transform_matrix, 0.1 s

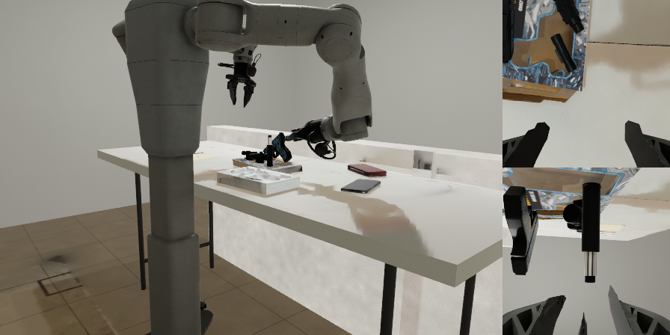R 401 -109 140, 9 97 -24, -100 9 -5, 37. L 458 204 251, -22 -13 -97, -97 11 21, 57. Camera -651 -938 282, 71 69 -18, 70 -72 0
right matrix: 0.027 -0.995 0.094 0.401 -0.241 0.085 0.967 -0.109 -0.970 -0.049 -0.237 0.140; gripper: 0.037
left matrix: -0.076 -0.972 -0.221 0.458 -0.986 0.107 -0.131 0.204 0.151 0.208 -0.966 0.251; gripper: 0.057

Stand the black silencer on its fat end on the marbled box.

done
